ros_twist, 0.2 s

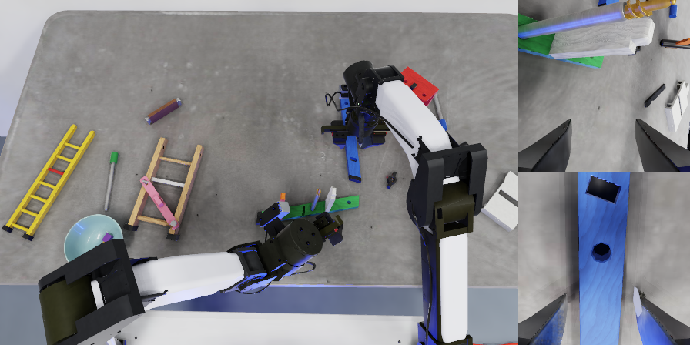R 460 -199 13, -1 0 -100, 3 -100 0, 44. L 235 -124 86, 50 -65 -57, 19 -56 81, 41. Camera 13 15 839, 41 1 -91, 2 -100 0

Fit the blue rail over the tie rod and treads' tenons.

right_twist: {linear: {x: -0.002, y: -0.002, z: -0.001}, angular: {x: -0.02, y: -0.02, z: 0.03}}
right_gripper: {position: 0.000}
left_twist: {linear: {x: 0.000, y: 0.000, z: 0.000}, angular: {x: 0.00, y: 0.00, z: 0.00}}
left_gripper: {position: 0.042}
